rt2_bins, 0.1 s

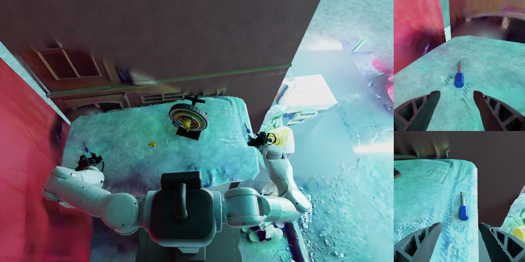R 509 -418 55, 82 20 -54, 18 -98 -9, 51. L 432 574 43, 78 41 -48, 46 -89 0, 45. Camera -169 -33 1320, 50 -3 -86, -5 -100 0

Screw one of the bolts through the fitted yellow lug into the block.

0 130 127 128 123 128 130 98 128 128 128 128 128 128 115
